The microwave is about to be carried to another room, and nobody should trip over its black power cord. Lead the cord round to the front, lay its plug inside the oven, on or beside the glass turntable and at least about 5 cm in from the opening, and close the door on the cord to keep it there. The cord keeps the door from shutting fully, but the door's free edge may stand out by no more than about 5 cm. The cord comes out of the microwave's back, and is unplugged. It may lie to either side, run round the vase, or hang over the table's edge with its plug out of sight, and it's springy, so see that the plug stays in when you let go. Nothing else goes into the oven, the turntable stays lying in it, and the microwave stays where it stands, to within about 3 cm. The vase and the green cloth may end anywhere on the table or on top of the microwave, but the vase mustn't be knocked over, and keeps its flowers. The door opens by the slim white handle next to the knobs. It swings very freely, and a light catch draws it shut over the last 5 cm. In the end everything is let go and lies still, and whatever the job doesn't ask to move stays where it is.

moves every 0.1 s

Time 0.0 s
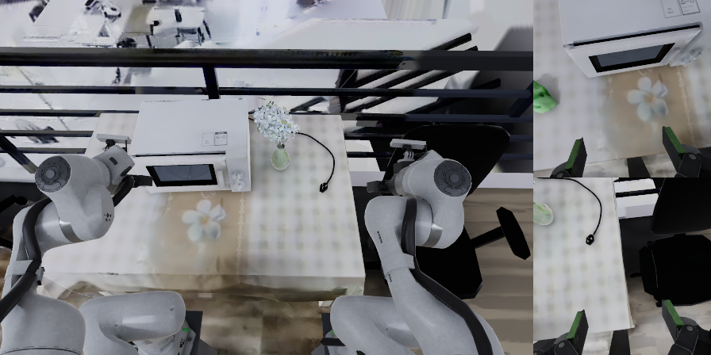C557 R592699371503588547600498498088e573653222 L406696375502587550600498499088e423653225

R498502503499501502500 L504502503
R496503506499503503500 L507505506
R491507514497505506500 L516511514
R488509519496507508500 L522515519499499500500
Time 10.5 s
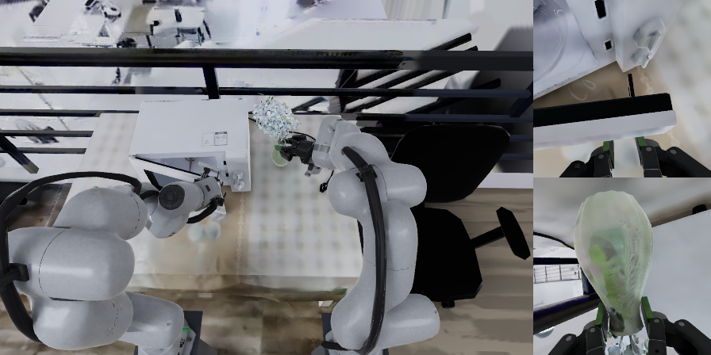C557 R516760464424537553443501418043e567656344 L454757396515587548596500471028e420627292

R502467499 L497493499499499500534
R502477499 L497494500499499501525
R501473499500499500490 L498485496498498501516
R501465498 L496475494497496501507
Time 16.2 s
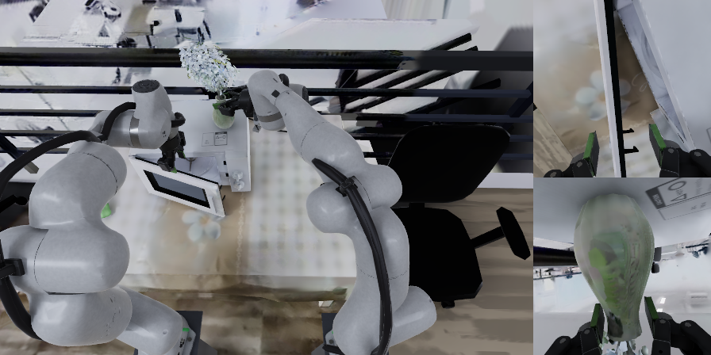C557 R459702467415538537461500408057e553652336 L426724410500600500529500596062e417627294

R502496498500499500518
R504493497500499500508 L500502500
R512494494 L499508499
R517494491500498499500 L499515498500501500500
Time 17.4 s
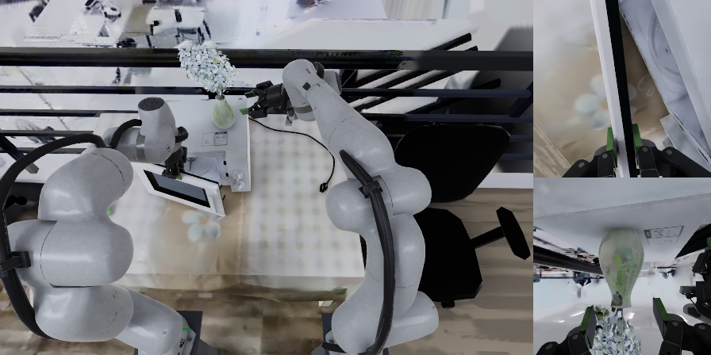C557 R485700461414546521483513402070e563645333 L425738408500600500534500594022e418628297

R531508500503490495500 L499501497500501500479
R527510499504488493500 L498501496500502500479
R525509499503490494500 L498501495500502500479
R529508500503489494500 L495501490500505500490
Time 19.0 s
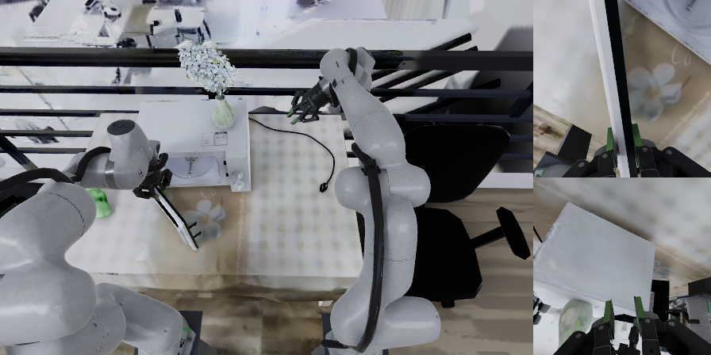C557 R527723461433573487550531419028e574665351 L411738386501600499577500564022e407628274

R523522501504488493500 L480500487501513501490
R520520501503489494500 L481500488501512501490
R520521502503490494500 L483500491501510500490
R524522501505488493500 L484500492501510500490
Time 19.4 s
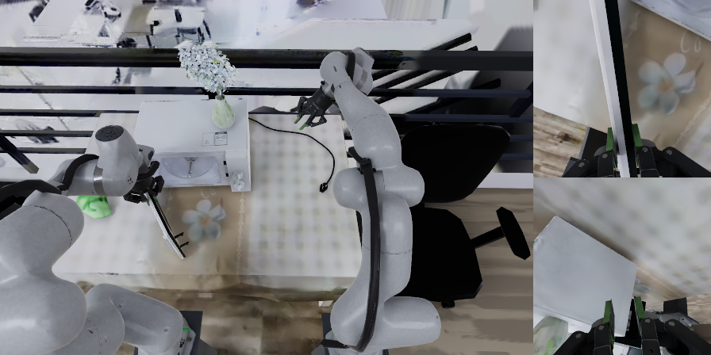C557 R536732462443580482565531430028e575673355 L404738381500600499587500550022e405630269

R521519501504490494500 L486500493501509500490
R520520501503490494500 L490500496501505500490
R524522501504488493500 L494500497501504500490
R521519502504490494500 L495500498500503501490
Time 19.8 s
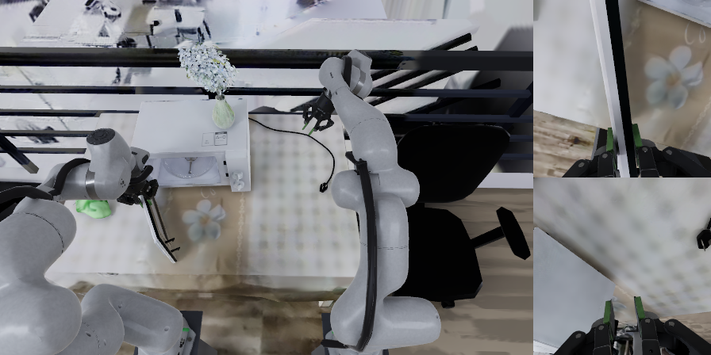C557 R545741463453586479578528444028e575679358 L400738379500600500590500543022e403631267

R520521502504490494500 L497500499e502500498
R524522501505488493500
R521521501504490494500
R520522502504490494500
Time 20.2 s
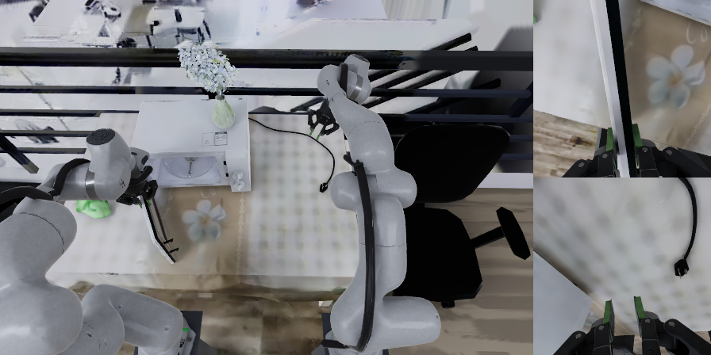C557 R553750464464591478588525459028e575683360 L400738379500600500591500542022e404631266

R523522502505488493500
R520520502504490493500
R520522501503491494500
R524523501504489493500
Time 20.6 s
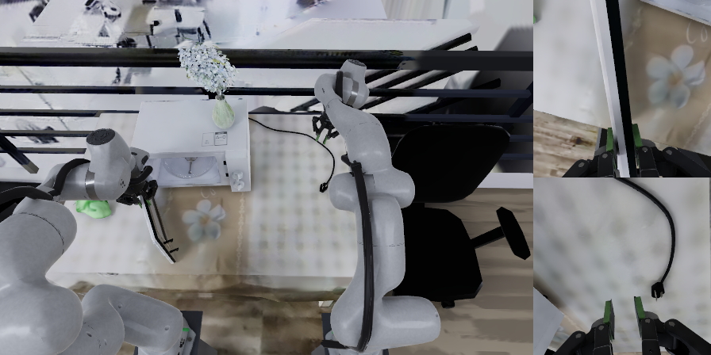C557 R560758465474594479594519472028e574684360 L400738379500600500591500542022e404631266

R521521501504490494500
R519522501504490494500
R522521501505489493500
R520519501504491494500
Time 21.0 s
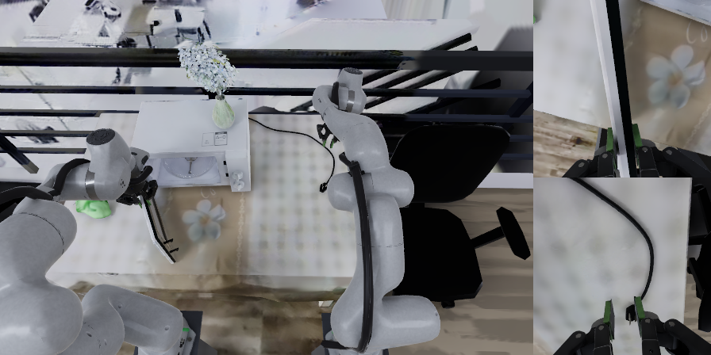C557 R569768466487598482599512489028e573682359 L400738379500600500591500542022e404631266

R518522501503492495500
R519523503503491494500
R514520502503494496500
R509519502502496497500
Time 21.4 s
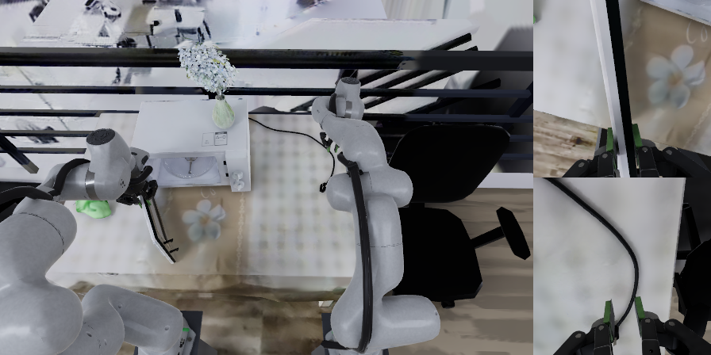C557 R576778467495599486600505501028e573683360 L400738379500600500591500542022e404631266

R509514503501496498500
R510517503501496498500
R507513502
R505508502501499499500
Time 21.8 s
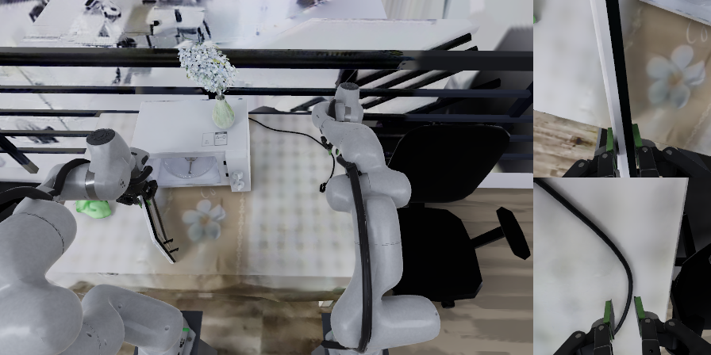C557 R578784468498599488600503506028e573686361 L400738379500600500591501542022e404631266

R504505501500499499500
R505509502500498498500
R505509502
R504506502
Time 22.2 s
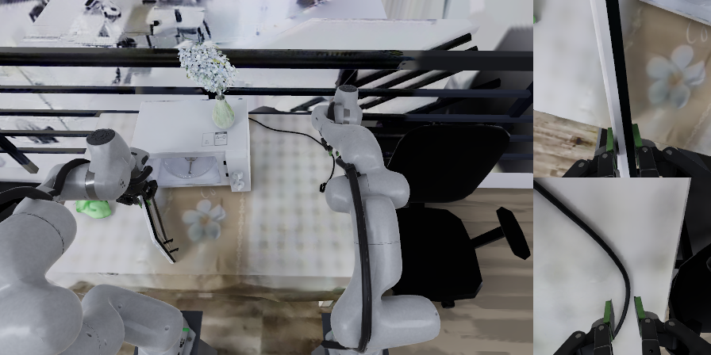C557 R579787469500599488600501508028e573688361 L400738379500600500591501542022e404631266

R503503501501500500500
R503504501501499499500
R504506500
R503505500
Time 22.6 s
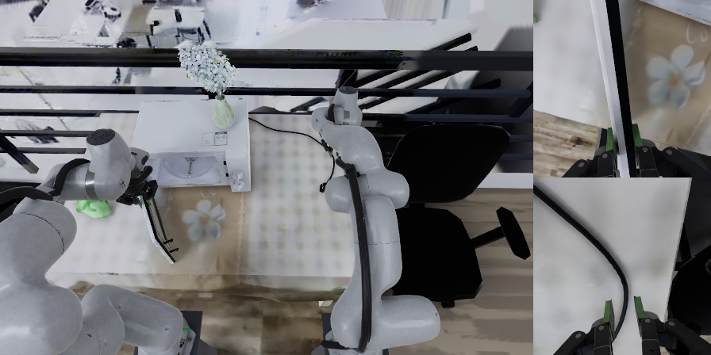C557 R580789469501599489600500509028e573689361 L400738379500600500591501542022e404631266

R503502501
hold
R502499500
hold
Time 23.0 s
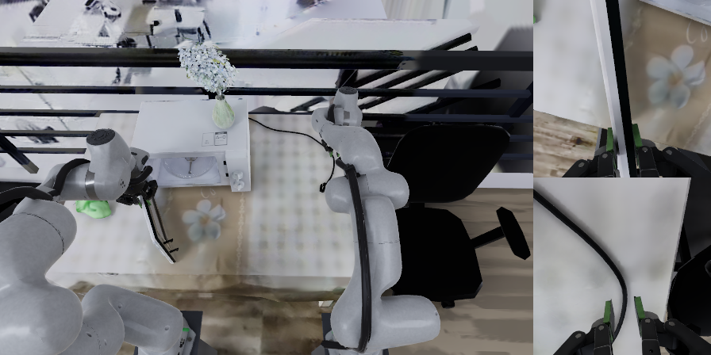C557 R581789470501599489600500509028e573690361 L400738379500600500591501542022e404631266

hold
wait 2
R500503499
R501506499
R501506499500501500500
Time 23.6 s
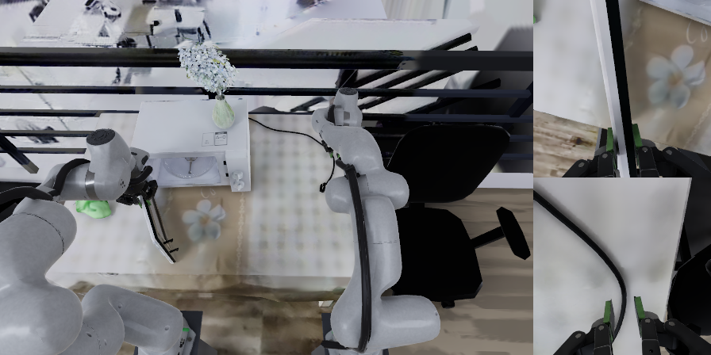C557 R581791469501599488600500509028e573690362 L400738379500600500591501542022e404631266

R501506501
R500506500501502500500
R500506501
R500507500500502500500
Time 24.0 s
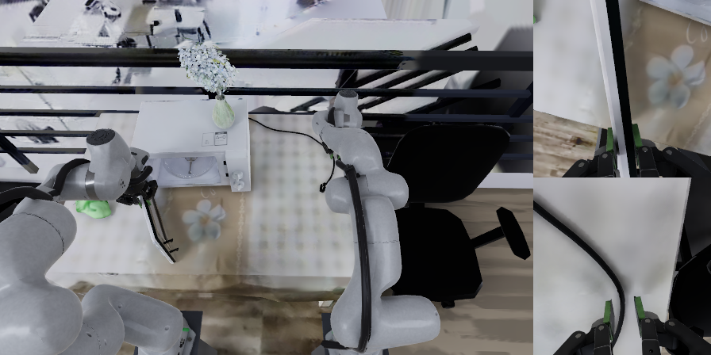C557 R582793469501599489600500507028e573691362 L400738379500600500591501542022e404631266

R499506500
R499505500
R500503500
R500502501
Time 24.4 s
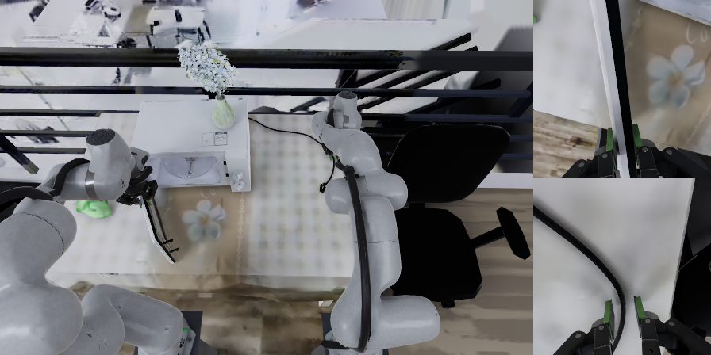C557 R582795469501599488600500506028e573692362 L400738379500600500591501542022e404631266

R499503501
R499504501
R499503501
R499503501
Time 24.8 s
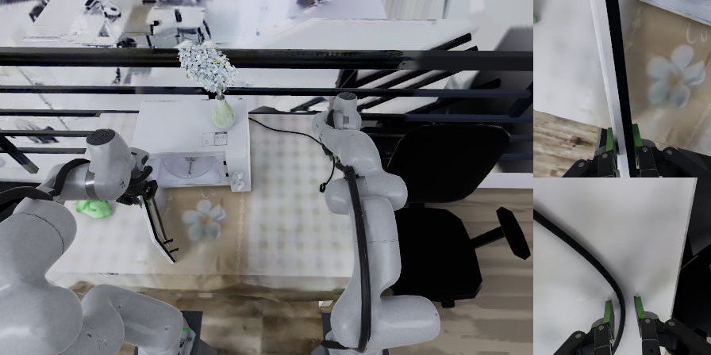C557 R582796469501599488600500506028e573693362 L400738379500600500591500542022e404631266

R499503501
R499504501
R500500500
hold
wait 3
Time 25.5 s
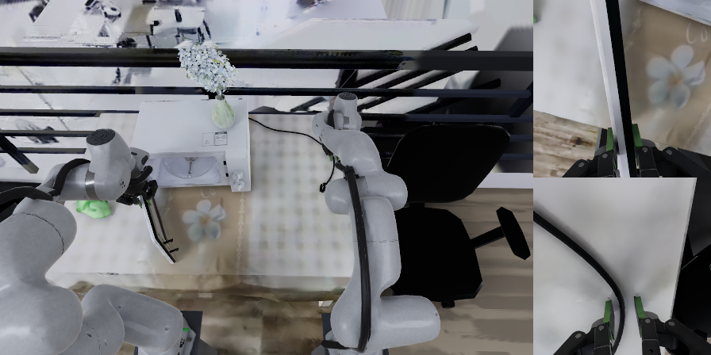C557 R582796469501599489600500506028e573693362 L400738379500600500591500542022e404631266

R499499500
R499499500500500500471
R500499500500500500471
R500500500500500500474
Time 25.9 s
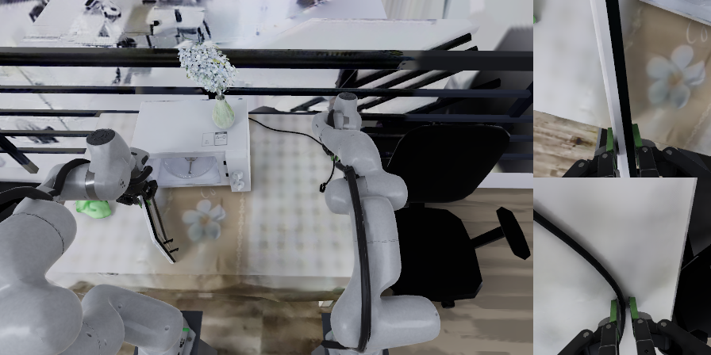C557 R582796469501599489600500506016e573693362 L400738379500600500591500542022e404631266

R500500500500500500484
R500500500500500500492
R500499500500500500493
R500499500500500500493
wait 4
R497496495499500500493
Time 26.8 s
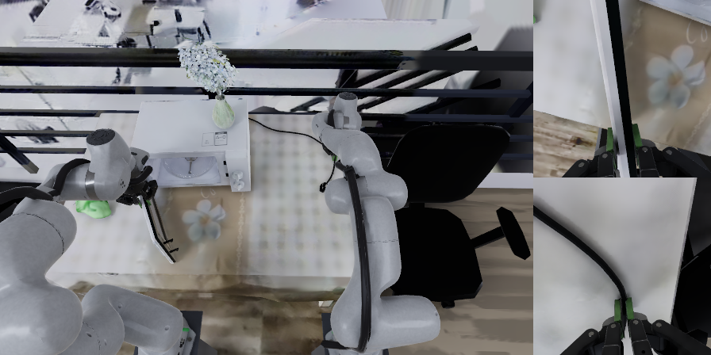C557 R582796469501599489600500506007e573693362 L400738379500600500591500542022e404631266

R495491489
R491484482494500499493
R491482480491500499493
R491483480489500499493
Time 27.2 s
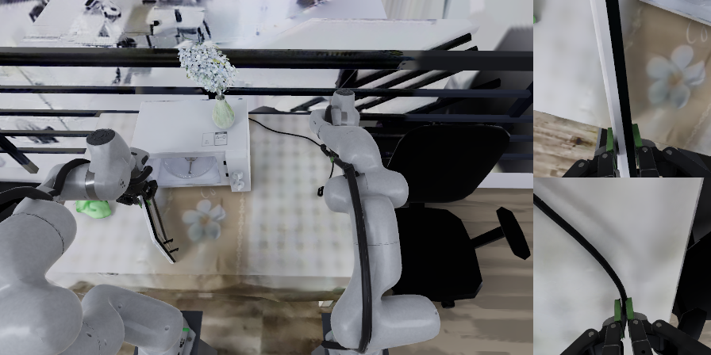C557 R578790461501598479600500506007e571688361 L400738379500600500591500542022e404631266

R493484482489500499493
R494485484489500499493
R493487488490500499493
R497494494494500499493
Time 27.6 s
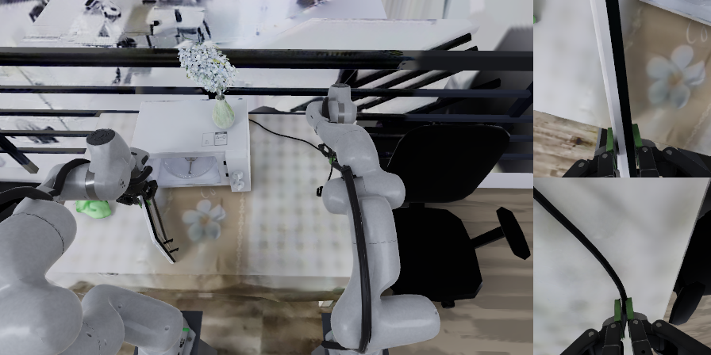C557 R575784455502594465600500506007e571692362 L400738379500600500591500542022e404631266

hold
R502500502
hold
hold
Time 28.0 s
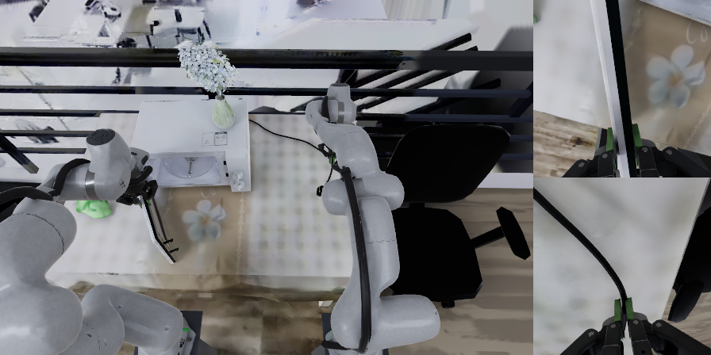C557 R575784455503593465600500506007e571694362 L400738379500600500591500542022e404631266

hold
hold
hold
hold
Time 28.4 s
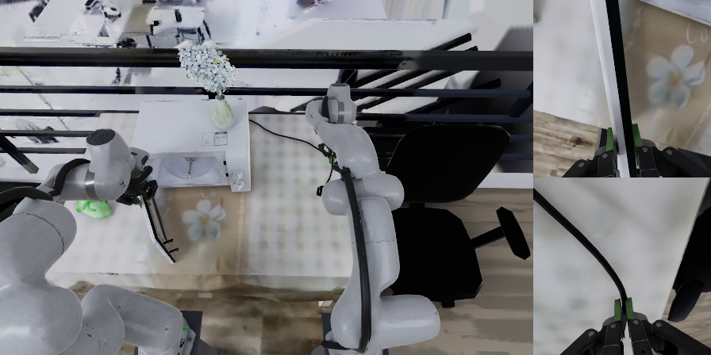C557 R575784455503593464600500506007e571694362 L400738379500600500591500542022e404631266

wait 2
R495501497500501500493
R489501494500502500493
R478501487501504500493
R470501483501506500493
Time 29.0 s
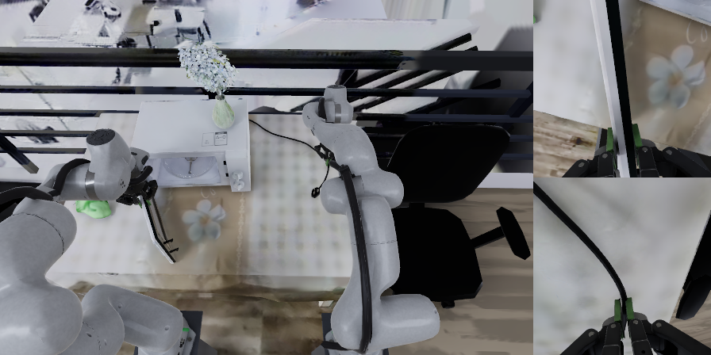C557 R571784453502593464600499503007e570690361 L400738379500600500591500542022e404631266

R478501485501504501493
R480502487500504501493
R477503485500506501493
R467502481501506500493
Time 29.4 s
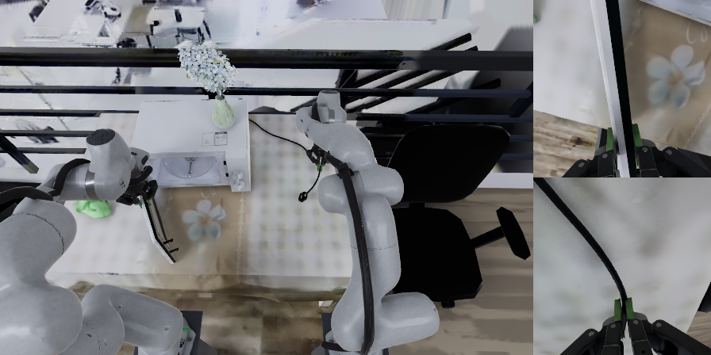C557 R559785446498593464600500494007e565680358 L400738379500600500591500542022e404631266

R478501487501503499493
R481501487501504500493
R480503486500506501493
R469502480501506501493
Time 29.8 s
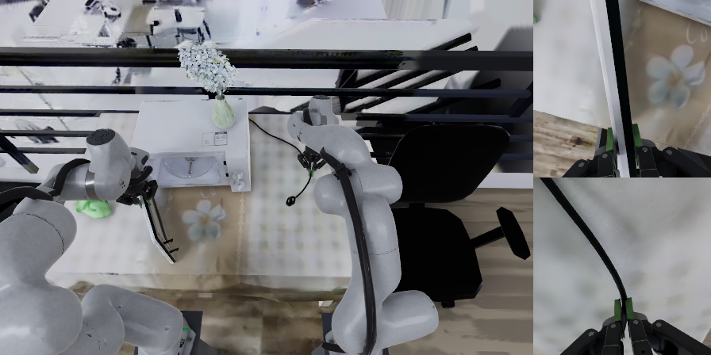C557 R551786441496593465599500488007e562674355 L400738379500600500591500542022e404631266

R477500487501504500493
R481501488501504500493
R479503486500506500493
R469503480501507500493
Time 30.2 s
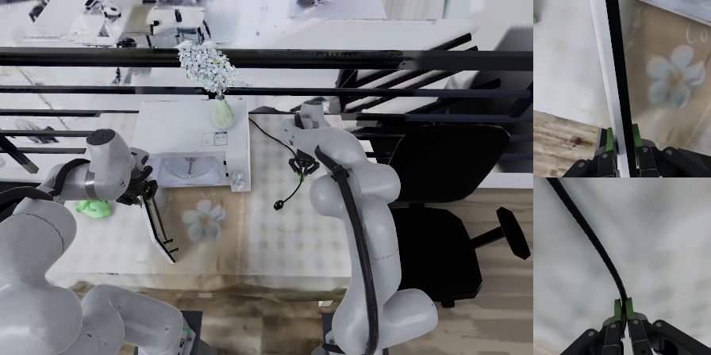C557 R539786434493594465598500480007e558669351 L400738379500600500591500542022e404631266

R477500486501504500493
R482500487501504501493
R480502486500506501493
R469503480500507500493
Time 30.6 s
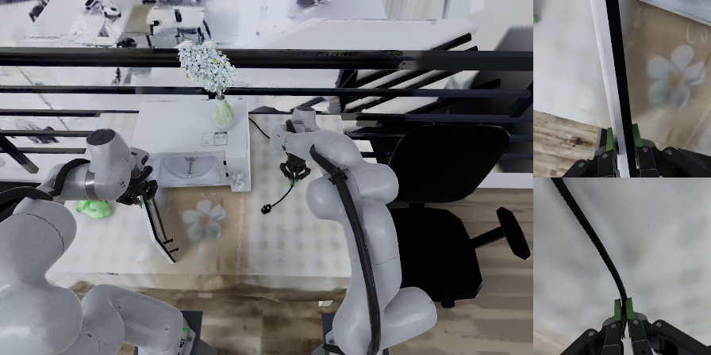C557 R529787428491594466596500473007e555664348 L400738379500600500591500542022e404631266

R479501487501504500493
R483501488501506500493
R482502484500511501493
R478503481500509501493
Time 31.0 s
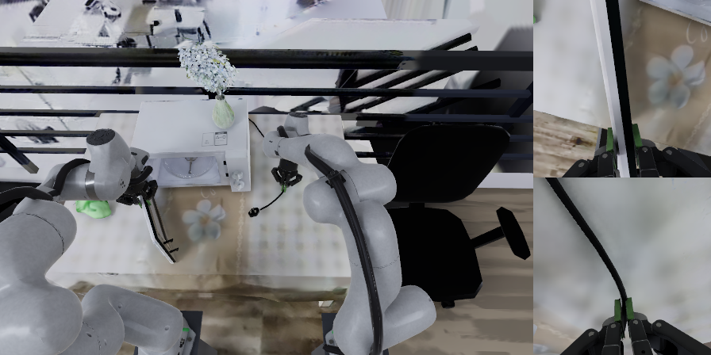C557 R520788421487594467593500463007e553661345 L400738379500600500591500542022e404631266

R477502479501511500493
R480503477500516500493
R479504473500519501493
R479504473500519501493
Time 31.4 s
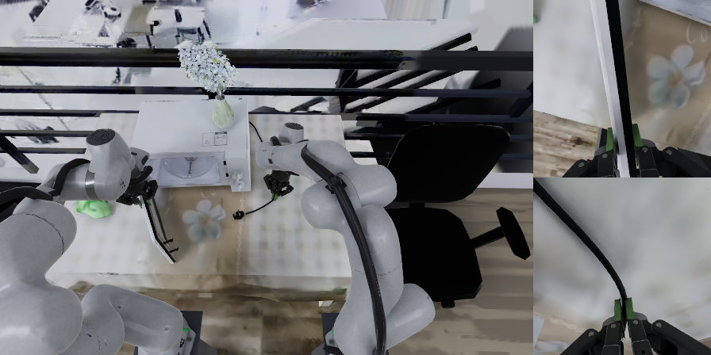C557 R510789412480593470582500443007e551656339 L400738379500600500591500542022e404631266

R480503474501519501493
R481503474500519501493
R480504473500519501493
R481505474500519500493
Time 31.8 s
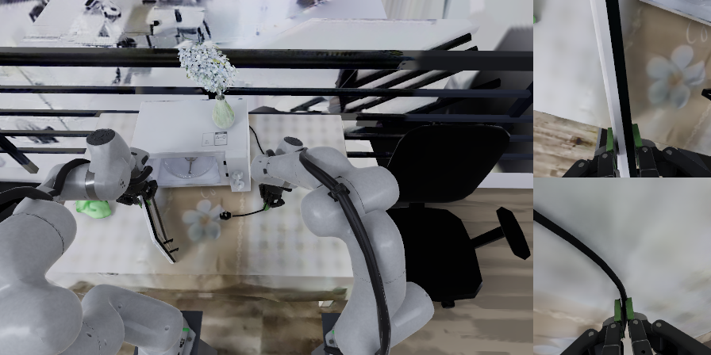C557 R501791402471593477563500422007e549651334 L400738379500600500591500542022e404631266

R481504475501519500493
R479503475501518500493
R475502480500516501493
R471502485500515501493
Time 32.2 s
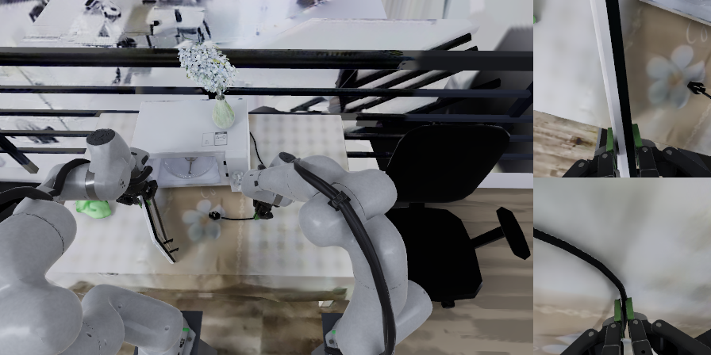C557 R492792393466593483544500410007e547648329 L400738379500600500591500542022e404631266

R480501492500509500493
R480502495501507499493
R475502499500508499493
R467502499501508500493
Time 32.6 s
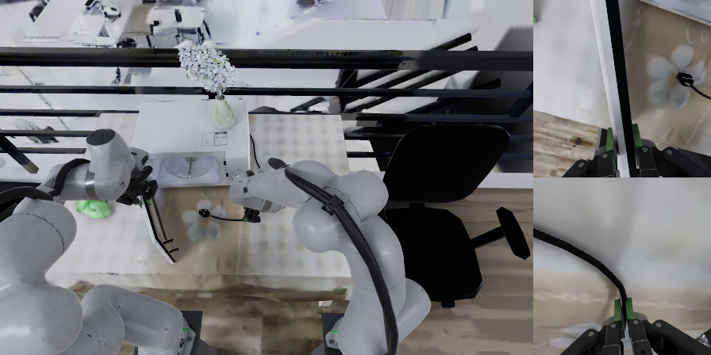C557 R479792390464593488532500405007e542649327 L400738379500600500591500542022e404631266

R465502498500507500493
R469501500500507500493
R467500502500507500493
R480502502501505499493
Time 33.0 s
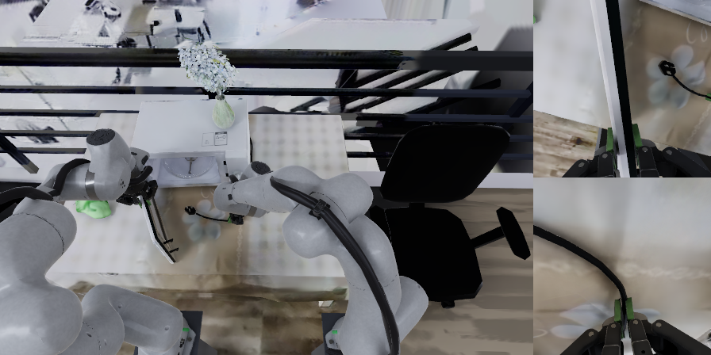C557 R465792389463592491523500403007e536652326 L400738379500600500591500542022e404631266

R480503500501505499493
R477501502500506499493
R465500501500507500493
R478502501501505499493
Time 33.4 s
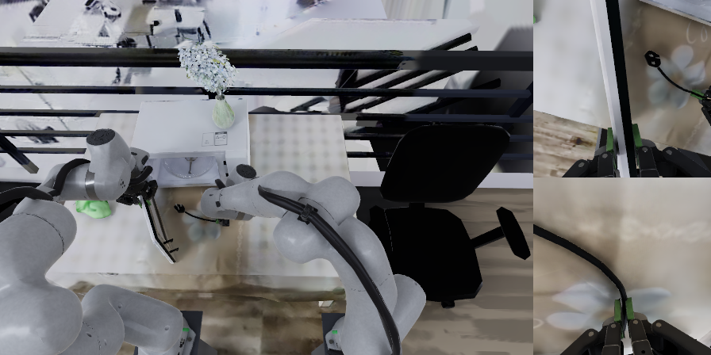C557 R453792389462592494515500401007e531655325 L400738379500600500591500542022e404631266

R482500503501505499493
R478495505500507499493
R472495504500507500493
R479490506501508499493
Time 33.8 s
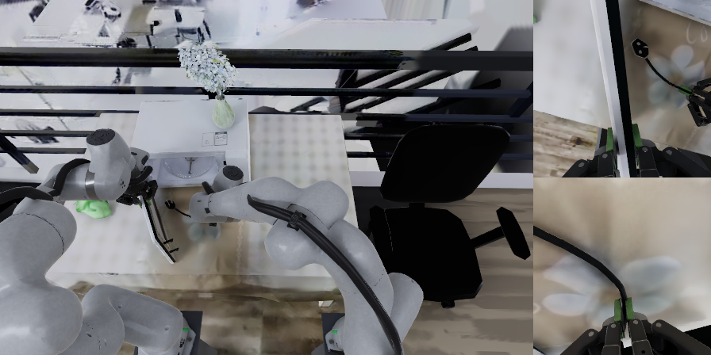C557 R444790389462592497508500400007e527658324 L400738379500600500591500542022e404631266

R489481512501511499493
R495470517500513499493
R501469517499513499493
R503478519500515499493
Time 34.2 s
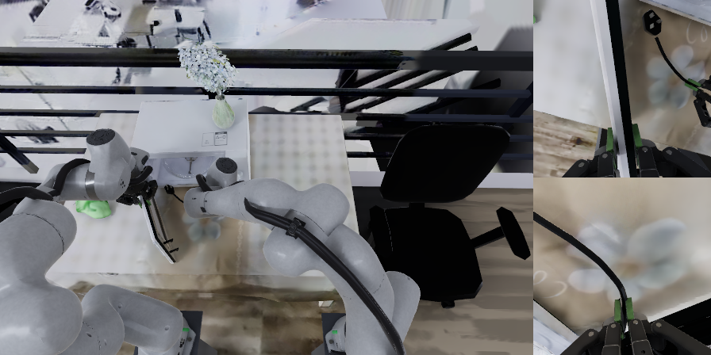C557 R440780396463593504490500401007e526655320 L400738379500600500591500542022e404631266

R499484519500516498493
R494493517500517497493
R492497518500518497493
R492500520500518497493
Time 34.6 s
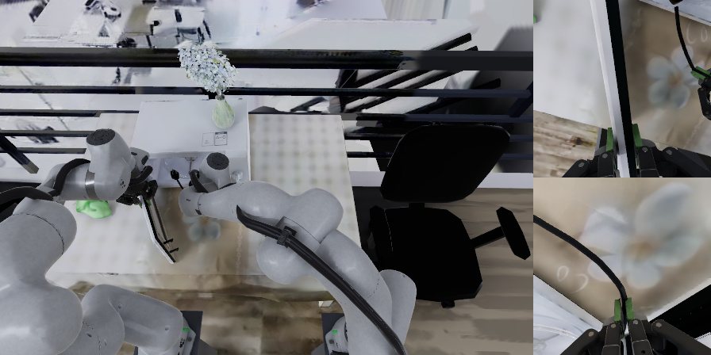C557 R438776403467594512466500406007e522657317 L400738379500600500591500542022e404631266

R492500519499518497493
R492500520498516497493
R492501522498514496493
R494503523498510495493
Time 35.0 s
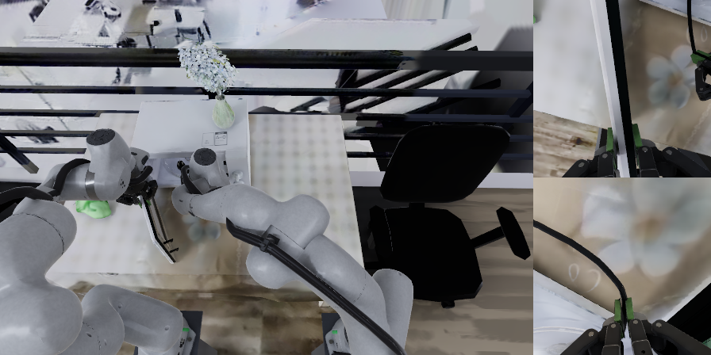C557 R434776411474595516445499417007e516664317 L400738379500600500591500542022e404631266

R495504519498507495493
R497503516498505497493e486522501
R499501510499503499493e489514496
R498500507499502499493
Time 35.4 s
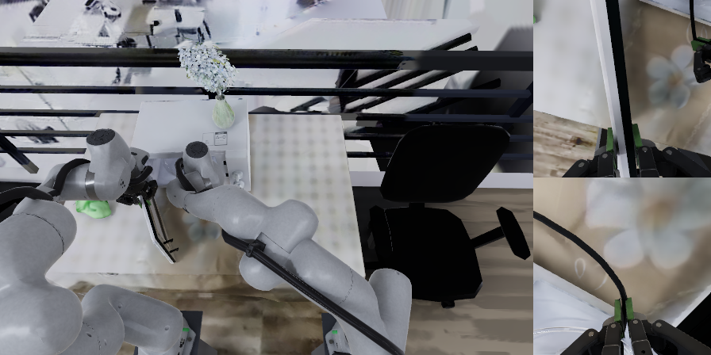C557 R432778417480597515439500421007e511673318 L400738379500600500591500542022e404631266

R499501507499503498493
R500500511499503498493
R499501510500502498493
R499501507500502499493e492513497
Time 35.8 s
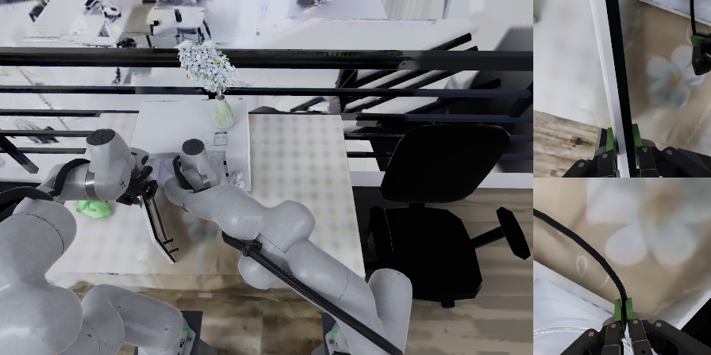C557 R431779419483597514436500423007e510677320 L400738379500600500591500542022e404631266

R499500507500502499493e491515496
R499500507499502499493
R500500506
R502499505
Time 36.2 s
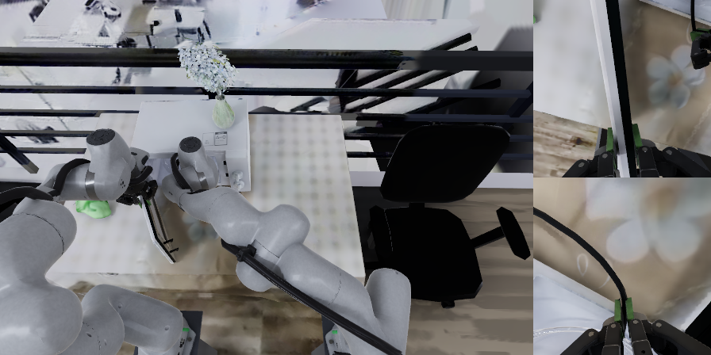C557 R430780421484598513434500425007e508682319 L400738379500600500591500542022e404631266

R501498502
hold
hold
R502499501
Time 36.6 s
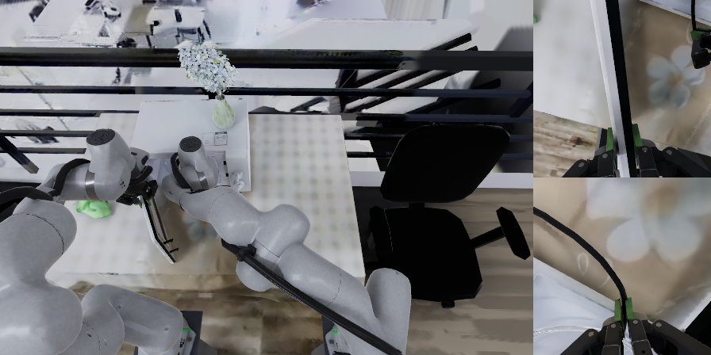C557 R430779421484598513434500425007e508682320 L400738379500600500591500542022e404631266

R502499501
hold
hold
hold
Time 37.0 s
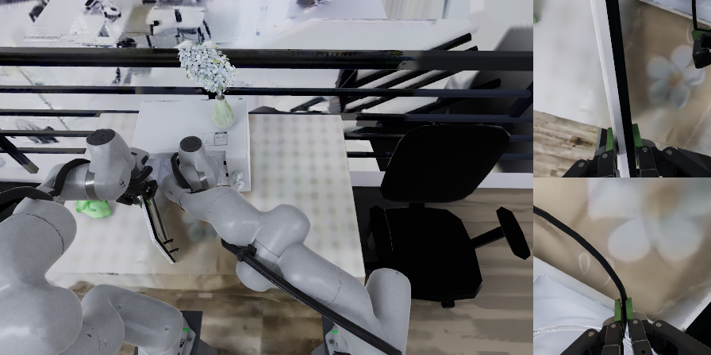C557 R431779421485598514434500425007e508682319 L400738379500600500591500542022e404631266

hold
hold
R500500500500500500519
R499500500500500500519
